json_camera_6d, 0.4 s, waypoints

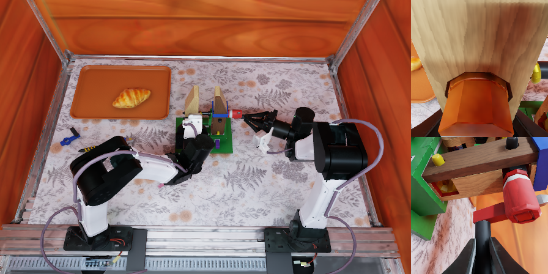R 145 -63 993, -90 -33 28, 1 -66 -75, 14. L -47 -47 976, -3 -72 69, 100 0 5, 42. Camera 957, 3 -48 -88
{"right": {"position": [0.145, -0.063, 0.993], "rotation": [-0.435, 0.671, -0.600, 0.014, -0.661, -0.750], "gripper": 0.014}, "left": {"position": [-0.047, -0.047, 0.976], "rotation": [0.036, -0.693, -0.720, 0.999, 0.001, 0.049], "gripper": 0.042}}

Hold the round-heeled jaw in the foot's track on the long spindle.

{"right": {"position": [0.146, -0.052, 0.987], "rotation": [-0.437, 0.668, -0.602, 0.016, -0.664, -0.748], "gripper": 0.000}, "left": {"position": [-0.046, -0.047, 0.976], "rotation": [0.028, -0.692, -0.722, 0.999, -0.004, 0.042], "gripper": 0.000}}
